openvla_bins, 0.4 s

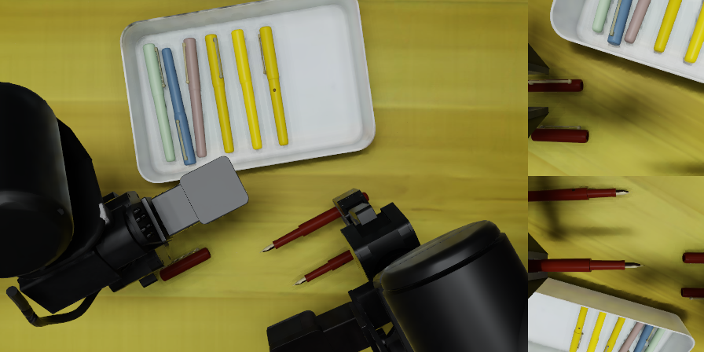R 92 34 615, -20 -40 89, -43 -79 -45, 12. L -130 65 656, 2 3 100, 46 89 -4, 32. Camera 698, -2 -2 -100

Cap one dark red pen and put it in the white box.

128 128 128 128 128 128 0 128 128 128 128 128 128 77
